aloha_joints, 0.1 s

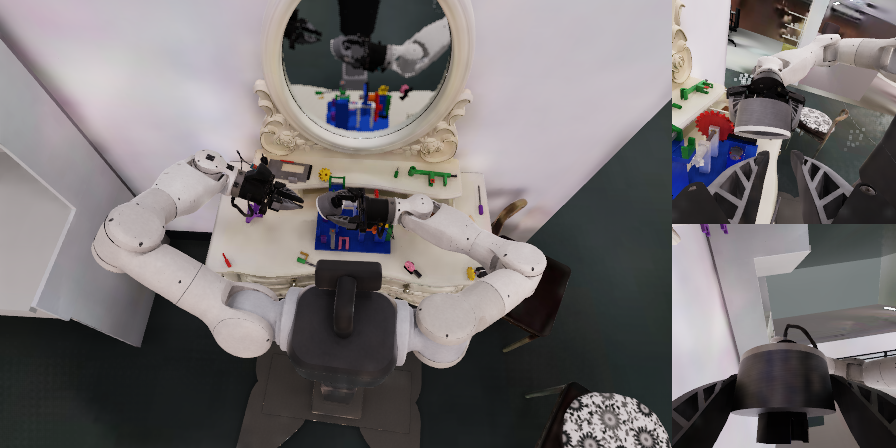R joints -21 -37 -3 -101 -97 16 -45, 366 49 284, -4 99 11, -99 -5 14, 72. L joints -61 -39 85 -100 -104 -9 -73, 349 142 310, -11 -93 -36, -96 0 29, 19. Camera -199 12 1242, 47 2 -88, 6 -100 1
[-1.071, -0.678, 1.480, -1.747, -1.814, -0.165, -1.272, 0.23, -0.359, -0.647, -0.044, -1.756, -1.695, 0.287, -0.794, 0.87]

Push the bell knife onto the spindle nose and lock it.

[-1.013, -0.671, 1.447, -1.734, -1.855, -0.173, -1.278, 0.22, -0.393, -0.641, -0.037, -1.710, -1.665, 0.346, -0.872, 0.37]
